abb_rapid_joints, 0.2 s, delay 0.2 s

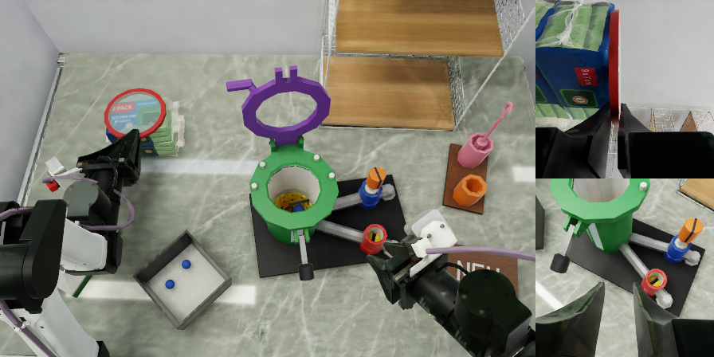R joints 37 31 31 -20 0 0, 203 -149 201, 75 57 -34, 61 -79 0, 29. L joints 3 111 26 82 0 -91, 442 305 117, 100 8 -5, 5 2 100, 8. Camera 6 -4 869, 43 5 -90, 5 -100 -3
T_ROB_R: MoveAbsJ [36.8,31.5,31.1,-20.0,-0.4,-0.1], vmax, fine, tool0;
T_ROB_R: g_MoveTo 29.4;
T_ROB_L: MoveAbsJ [3.2,111.2,26.3,81.8,0.0,-91.0], vmax, fine, tool0;
T_ROB_L: g_MoveTo 7.9;

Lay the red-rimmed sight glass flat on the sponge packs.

T_ROB_R: g_MoveTo 29.8;
T_ROB_L: MoveAbsJ [3.2,111.2,26.3,81.5,0.0,-91.0], vmax, fine, tool0;
T_ROB_L: g_MoveTo 39.9;
